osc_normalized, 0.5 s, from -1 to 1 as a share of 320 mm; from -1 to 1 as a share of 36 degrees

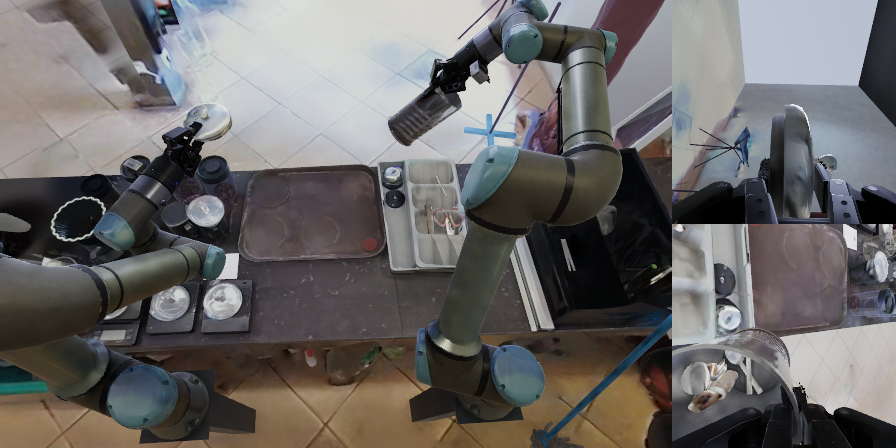R 745 -311 307, 2 63 -78, 7 78 63, 5. L 556 290 376, 90 -43 0, 0 0 100, 37. Camera -103 1 1059, 50 -3 -87, -5 -100 0

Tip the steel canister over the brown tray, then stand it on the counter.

[-0.391, 0.741, -0.078, 0.096, 0.006, 0.709, 1.00, 0.000, 0.000, 0.000, 0.000, 0.000, 0.000, 0.99]
